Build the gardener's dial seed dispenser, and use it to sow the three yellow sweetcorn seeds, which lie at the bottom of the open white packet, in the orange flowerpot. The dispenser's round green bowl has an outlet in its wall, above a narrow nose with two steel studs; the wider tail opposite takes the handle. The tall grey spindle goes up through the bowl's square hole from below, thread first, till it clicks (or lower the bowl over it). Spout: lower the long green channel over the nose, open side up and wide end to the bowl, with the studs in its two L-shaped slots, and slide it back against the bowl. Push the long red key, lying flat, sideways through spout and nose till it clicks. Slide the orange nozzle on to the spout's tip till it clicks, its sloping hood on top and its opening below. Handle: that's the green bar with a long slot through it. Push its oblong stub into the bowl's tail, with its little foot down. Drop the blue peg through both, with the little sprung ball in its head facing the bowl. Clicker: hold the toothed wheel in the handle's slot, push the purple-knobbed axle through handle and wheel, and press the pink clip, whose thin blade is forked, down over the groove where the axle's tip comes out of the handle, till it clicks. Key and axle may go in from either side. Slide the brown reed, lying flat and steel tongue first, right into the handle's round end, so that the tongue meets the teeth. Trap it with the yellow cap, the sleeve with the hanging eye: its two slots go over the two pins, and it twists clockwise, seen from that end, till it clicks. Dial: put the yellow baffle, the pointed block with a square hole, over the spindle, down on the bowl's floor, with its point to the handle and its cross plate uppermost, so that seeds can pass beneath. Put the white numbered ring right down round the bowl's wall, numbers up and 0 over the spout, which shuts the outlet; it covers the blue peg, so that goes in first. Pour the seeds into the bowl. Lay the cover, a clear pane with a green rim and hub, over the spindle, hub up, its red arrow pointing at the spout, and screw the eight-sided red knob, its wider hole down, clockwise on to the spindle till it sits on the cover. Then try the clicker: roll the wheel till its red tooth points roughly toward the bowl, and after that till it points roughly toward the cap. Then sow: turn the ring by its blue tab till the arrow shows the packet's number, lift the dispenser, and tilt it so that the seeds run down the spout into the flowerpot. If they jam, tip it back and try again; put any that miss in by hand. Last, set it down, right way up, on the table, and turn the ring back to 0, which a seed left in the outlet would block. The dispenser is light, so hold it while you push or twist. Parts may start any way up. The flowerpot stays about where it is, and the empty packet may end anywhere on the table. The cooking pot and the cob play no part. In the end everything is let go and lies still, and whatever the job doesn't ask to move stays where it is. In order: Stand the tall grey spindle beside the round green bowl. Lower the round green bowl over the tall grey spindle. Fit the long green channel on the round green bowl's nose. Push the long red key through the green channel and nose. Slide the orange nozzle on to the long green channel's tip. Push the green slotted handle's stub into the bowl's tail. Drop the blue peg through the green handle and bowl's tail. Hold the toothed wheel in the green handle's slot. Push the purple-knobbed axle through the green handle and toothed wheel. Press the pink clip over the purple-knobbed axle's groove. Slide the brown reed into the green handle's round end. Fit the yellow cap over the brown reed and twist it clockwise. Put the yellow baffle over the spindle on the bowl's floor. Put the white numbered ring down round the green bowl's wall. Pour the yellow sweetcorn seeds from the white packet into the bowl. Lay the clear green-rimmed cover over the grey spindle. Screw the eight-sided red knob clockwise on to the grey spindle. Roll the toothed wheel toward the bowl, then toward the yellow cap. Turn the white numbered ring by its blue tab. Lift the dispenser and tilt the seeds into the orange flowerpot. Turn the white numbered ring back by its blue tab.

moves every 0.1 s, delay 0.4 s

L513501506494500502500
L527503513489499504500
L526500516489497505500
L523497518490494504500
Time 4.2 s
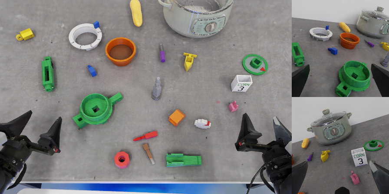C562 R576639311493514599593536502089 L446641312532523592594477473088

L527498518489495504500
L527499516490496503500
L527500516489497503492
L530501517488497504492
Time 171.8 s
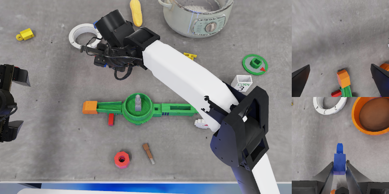C562 R476649355455580540587549499016 L430641320504590543514457589087

R517495490486514511490
R517496489485514510490
R516495489485514510490
R517495488485513509490
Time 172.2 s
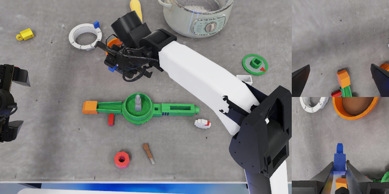C562 R483648351452581534578557474016 L430641320504590543514457589087

R517496488485513509490
R518496488484514509490
R518496488484514508490
R517496488484514507490
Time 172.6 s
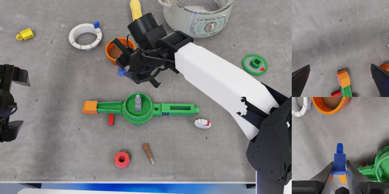C562 R488648347449581528566558453016 L430641320504590543514457589087

R518497487483514507490
R518498486482514506490
R519498486482514506490
R518498485482513505490
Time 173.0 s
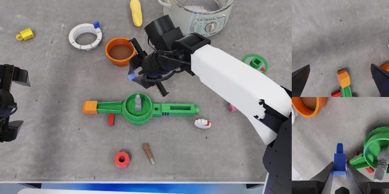C562 R496648342445581522549552430016 L430641320504590543514457589087

R518500486482513505490
R518502486482514505490
R518505486482514505490
R517507486482513504490
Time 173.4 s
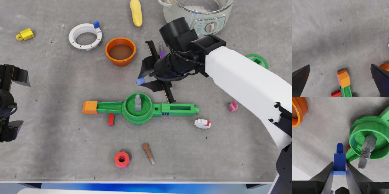C562 R502647338443581515531538413016 L430641320504590543514457589087

R514513487483512504490
R512517489485510503490
R509516492489508503490
R505509495493506502490
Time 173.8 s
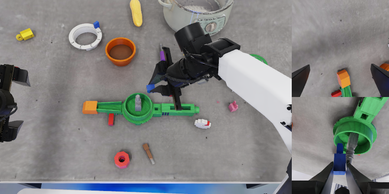C562 R509649334440580508514520403016 L430641320504590543514457589087

R502508497496503502490
R500507498497502502490
R501509498
R501507497
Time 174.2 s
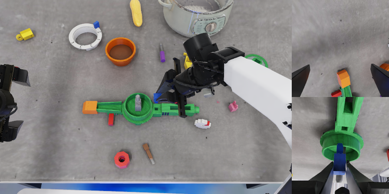C562 R513656331439579502501504400016 L430641320504590543514457589087

R500506498
R500506498
R501506498498501501490
R501504497
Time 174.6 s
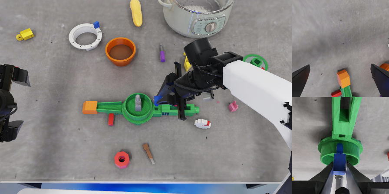C562 R514659330438579502499502400016 L430641320504590543514457589087

R500501497
R500499497
R500499498
R500499497
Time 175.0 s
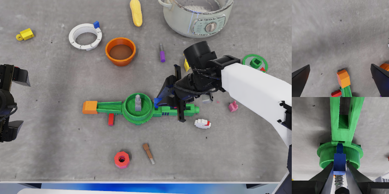C562 R514662330438579502499501400016 L430641320504590543514457589087

R500499497
R500498497
R500498497
R500498497
R500498497
R500498497
R500499498
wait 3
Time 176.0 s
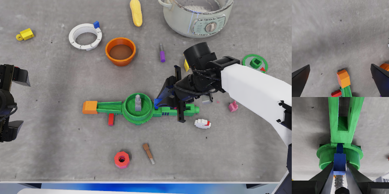C562 R514662330438578501498500400016 L430641320504590543514457589087

R501499499
R501498500
R500498500
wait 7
R500501500
R500502499
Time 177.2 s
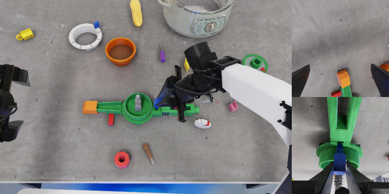C562 R514662330437578501498500400016 L430641320504590543514457589087

R501504499
R501507499
R500508500
R500510500
R500511500
R500511500
R500510500
R501510500
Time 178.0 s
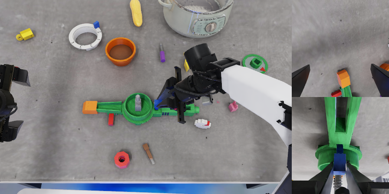C562 R514663330437578501498500400016 L430641320504590543514457589087

R501510500
R501510500
R501507500
R501505500
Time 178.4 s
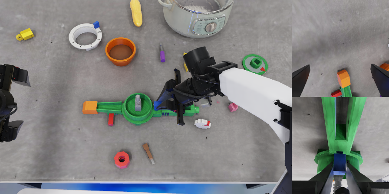C562 R514666330437578501498500400016 L430641320504590543514457589087

R501503500
R501503500
R501503501
R501503500
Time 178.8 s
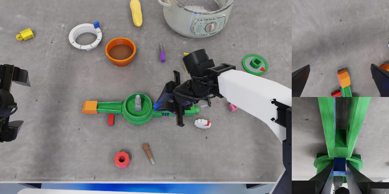C562 R514668330437578501498500400016 L430641320504590543514457589087

R501503500
R501503500
R501503500
R501503500
R501502500
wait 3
R500501500
R500500500
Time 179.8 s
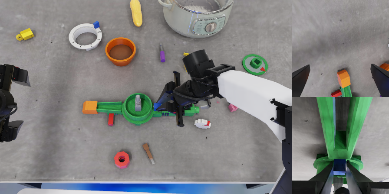C562 R514669330437578501498500400016 L430641320504590543514457589087

R500500500500500500514
R500500500500500500510
R500500500500500500507
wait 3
R509489499
R519479499500500499500
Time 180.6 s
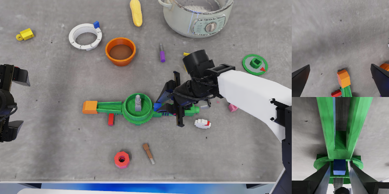C562 R514669330437578501498500400025 L430641320504590543514457589087

R529476495499502494500
R533481491499503491500
R527490490498503491500
R529494489498504489500
R534496486498505486500
R529496489498505488500
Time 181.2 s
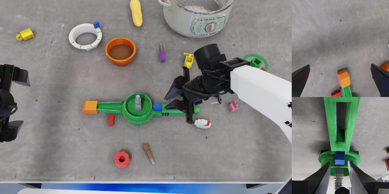C562 R521662329440580503496500400025 L430641320504590543514457589087

R529498489498505488500
R528498489498505488500
R529497489499506487500
R518499493499503492500
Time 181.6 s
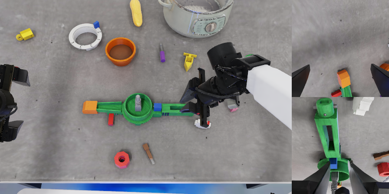C562 R532659325451587504490499400025 L430641320504590543514457589087

R515499494499503493500
R515499494499503494500
R516498494499503493500
R513499495499503494500
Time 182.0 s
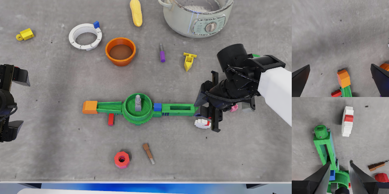C562 R540658322462593505485499401025 L430641320504590543514457589087

R511499495500503495500
R510498496500503496500
R510499496499502496500
R510499496499502495500
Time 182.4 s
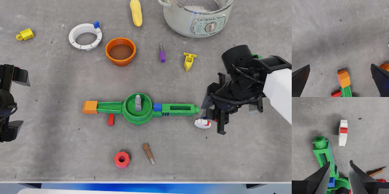C562 R545658320469595505482499402025 L430641320504590543514457589087

R509498496500502496500
R506498498500501497500
R504499499
R503500499
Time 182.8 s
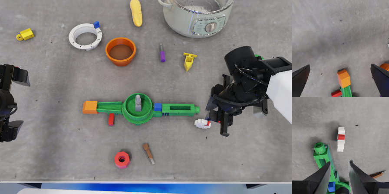C562 R548657319473596505479499402025 L430641320504590543514457589087

R502499499
R502499500
R502499500
R502499500
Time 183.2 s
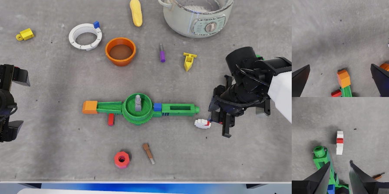C562 R549657318475597505478499402025 L430641320504590543514457589087

R502499500
R502499500
R502499499
hold
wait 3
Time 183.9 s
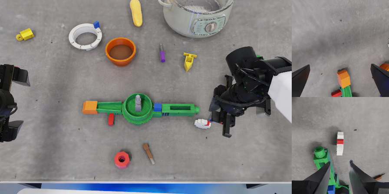C562 R550657318476597505478500402025 L430641320504590543514457589087

R498509500
R496517501
R495518502
R495514503
R495512503501501500500
R496512502
R497510502
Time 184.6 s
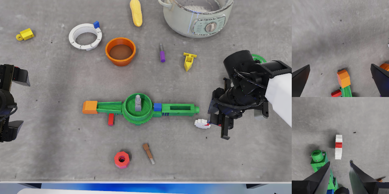C562 R549661318476597504478499402025 L430641320504590543514457589087

R498506501
R497506501
R497507501
R497509501
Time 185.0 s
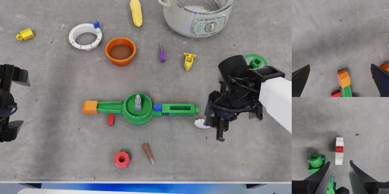C562 R548665318476597505478500402025 L430641320504590543514457589087

R497508501
R498505501500501501476
R498502501500501501476
R499501501500501501488
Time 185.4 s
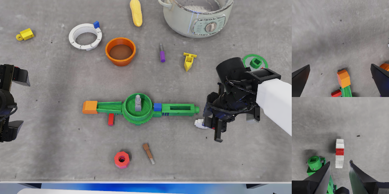C562 R548667318476597505478500403025 L430641320504590543514457589087

R499501501500500501490
R499501500500500500490
R498501500500500500490
hold
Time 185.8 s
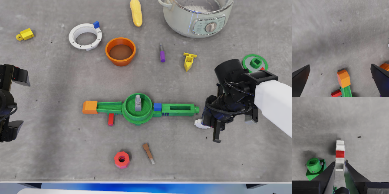C562 R547669319476597505477500403012 L430641320504590543514457589087

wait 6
R500490500 L512503508502504503500
R501479500501499500490 L525506516504509506500
R501475499 L526508518505509506500
R504477499504494499490 L526508518505509507500
R506479499506491497490 L528508520505509508500
R507481501507490497490 L526508519505509507500
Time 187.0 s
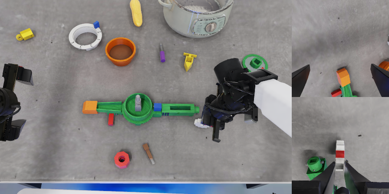C562 R547667319476597506477500403011 L434641321504590544519456588087

R507483502508489497490 L525507519506508508500
R507485501508489496490 L527507520506510509500
R507486502508490496490 L526507519505509508500
R507487503509489496490 L526505520506509508494
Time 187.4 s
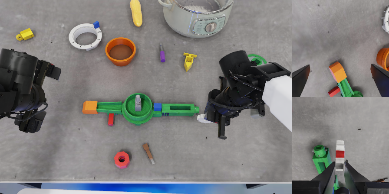C562 R548659319477597509484505402011 L446644328503588548535454581087

R507487503509488496490 L528505521507510509494
R506488503509489496490 L527506519506510509500
R507488503508490496490 L527505520506510509491
R507488503509489496490 L529505521506510510491
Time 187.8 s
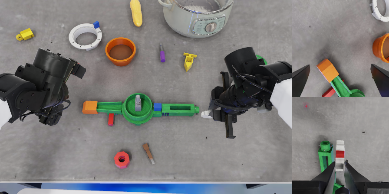C562 R549654319479597515496515401011 L456647334502585553549453573086

R507489503508490496490 L527505519506509509495
R507489503509489495490 L527506519506509509490
R508488503509489494490 L528507520506510510490
R507488504509490495490 L527505520506509510494
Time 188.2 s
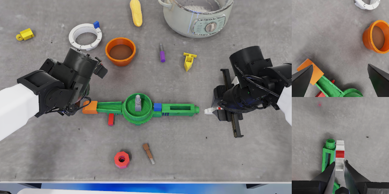C562 R551651320480596521509523403011 L466649340501582558561454564078

R507489504509490494490 L527505519506509510490
R508488505509489494490 L529506520506509511491
R507488505509490494490 L527507518505509510495
R507488505509490494490 L527507518505509511490
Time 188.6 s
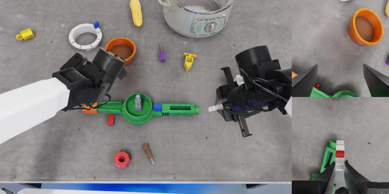C562 R553648320481595527523531408011 L478653347500578562574458553065

R507486505510489494490 L528507520505509512491
R506487505509490494490 L527507518505508511495
R505491504506494496490 L527508518505508511490
R503495503504497498490 L529508520505508512490
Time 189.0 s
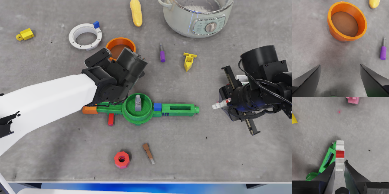C562 R555645321484593533537537415011 L491656354499573568585465540054

R502495503503499499490 L527508518505508511495
R502496503 L526509517504508512491
R502496503 L527509518505508512492
R502496503 L527511516504508512495
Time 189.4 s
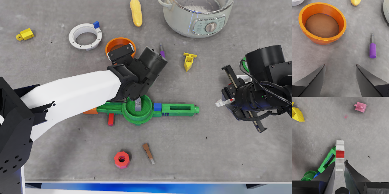C562 R556642321485591538547540422011 L502658361497569573592474528040

R502496503 L516508509502505508500
R502496503 L510510508502503507500
R502496503 L509511508502502506500
R501497503 L510515507502503506500
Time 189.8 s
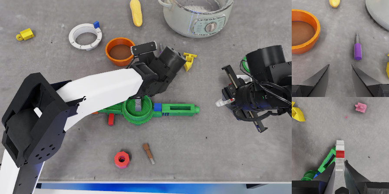C562 R556642321485591538548540422011 L513661367497564577598485517030

R501498502 L510512505502503505500
R500498501 L508509506502502504500
L506508505501501504500
L505509504501501504500
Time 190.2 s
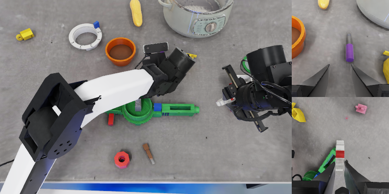C562 R557642321485591539548541422011 L518664370496562579599492512030

L505509503501501504500
L505509503501502503500
L505508503
L503506502
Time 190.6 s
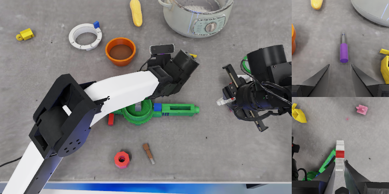C562 R557641322485591539548541423011 L521666372495560580600496509030

L501505501
L501504500
L501504500
L501504500
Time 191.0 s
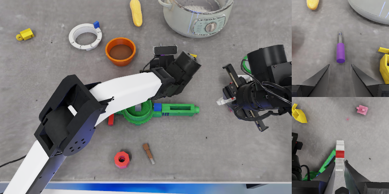C562 R557641322485591540548542423011 L523668373495559581600498507030

L500505500
L500505500
L500505500
L500505500
L500505500
L500504500
L500502500
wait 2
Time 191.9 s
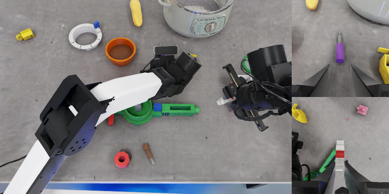C562 R557641322485591540548542423012 L523668373495559581600498507030

hold
L499506508
L499511514
L497512515
L498509513
L501506511
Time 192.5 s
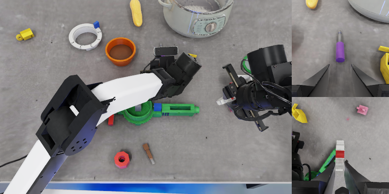C562 R557641322485591540548542423012 L523669373495559581600499507030

L501507510
L500507508
L500504505
L500503505
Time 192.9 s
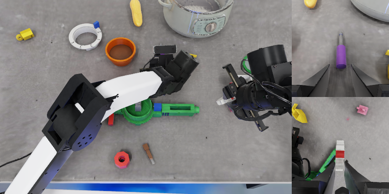C562 R557641322485591540548542423012 L523673378494558581600500508030

L500504506
L499506507
L499506507
L500503504499500500470
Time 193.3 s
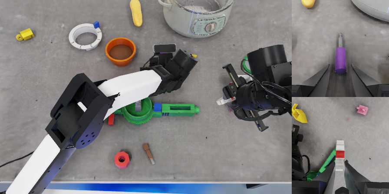C562 R557641322485591540548542423012 L523675381494559581600500507030

L501501502499500500470
L500501501499501500484
L500502500500501500485
L500502500500500500485
